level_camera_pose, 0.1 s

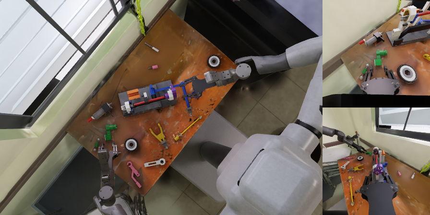R 109 1167 149, -92 28 -26, -27 1 96, 39. L -236 1293 -89, -11 60 79, 99 2 12, 42. Camera 1330, 1 100 7, 100 -1 0
R527792287408528474473501596039 L441823228489560579599502512042

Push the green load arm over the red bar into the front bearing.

hold
